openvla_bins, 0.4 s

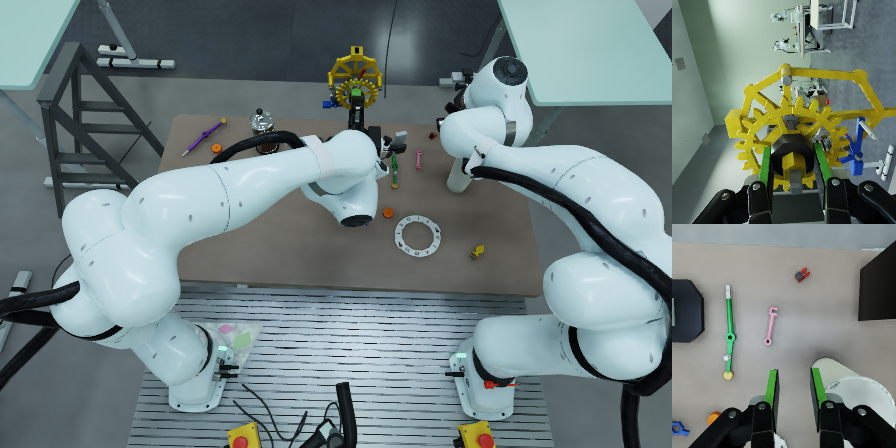R 328 -257 1079, -4 11 99, 100 -5 4, 32. L 49 -309 948, 1 -89 45, -2 45 89, 39. Camera 1050, 1 -44 -90

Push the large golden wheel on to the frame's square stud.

128 128 128 128 128 128 92 127 124 130 128 125 129 0
